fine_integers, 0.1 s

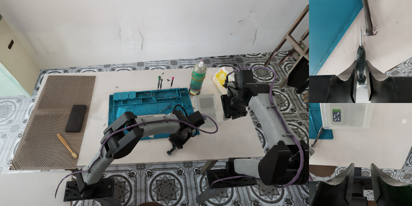R 227 -323 161, 32 1 -95, 4 -100 0, 33. L 165 -89 15, 10 -13 -99, -77 -63 1, 15. Camera -172 34 906, 56 -3 -83, -8 -100 -1
22713,-32282,16068,-30942,-554,-5141,3255,16525,-8943,1478,27596,-13064,2224,1514

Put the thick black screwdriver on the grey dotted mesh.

22695,-32279,16082,-30962,-551,-5134,3338,16438,-8601,4392,27694,-13117,2100,0
